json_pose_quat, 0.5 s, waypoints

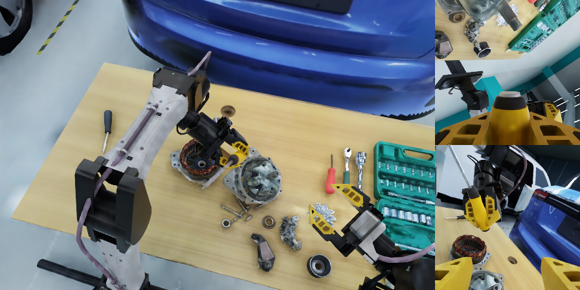R 266 -116 289, 51 85 11, 77 -51 40, 52. L 338 64 236, -14 -82 -56, 69 -48 53, 22. Camera 47 37 824, 46 12 -88, 26 -97 0
{"right": {"position": [0.266, -0.116, 0.289], "rotation": [0.229, -0.501, -0.441, -0.709], "gripper": 0.052}, "left": {"position": [0.338, 0.064, 0.236], "rotation": [0.409, 0.828, 0.304, -0.234], "gripper": 0.022}}

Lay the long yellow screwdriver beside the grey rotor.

{"right": {"position": [0.240, -0.081, 0.295], "rotation": [0.277, -0.468, -0.461, -0.701]}, "left": {"position": [0.299, 0.016, 0.260], "rotation": [0.397, 0.788, 0.352, -0.312], "gripper": 0.000}}
